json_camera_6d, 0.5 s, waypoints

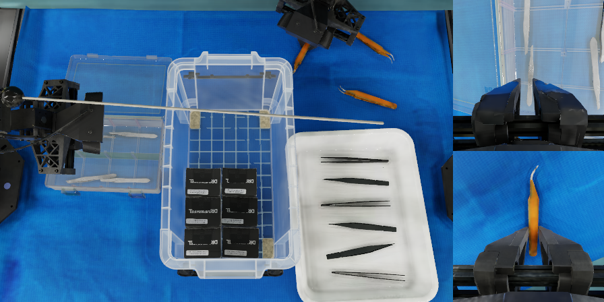R 158 -210 852, -10 44 89, -88 -46 13, 11. L -246 -34 784, 31 7 95, -3 100 -7, 13. Camera 766, -1 -30 -95
{"right": {"position": [0.158, -0.210, 0.852], "rotation": [-0.468, 0.770, -0.434, -0.878, -0.459, 0.133], "gripper": 0.011}, "left": {"position": [-0.246, -0.034, 0.784], "rotation": [0.951, 0.005, -0.310, -0.028, 0.997, -0.070], "gripper": 0.013}}

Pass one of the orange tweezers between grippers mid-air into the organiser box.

{"right": {"position": [0.166, -0.224, 0.736], "rotation": [-0.714, 0.578, -0.395, -0.692, -0.668, 0.274], "gripper": 0.000}, "left": {"position": [-0.222, -0.060, 0.673], "rotation": [0.953, 0.084, -0.292, -0.023, 0.978, 0.207], "gripper": 0.042}}
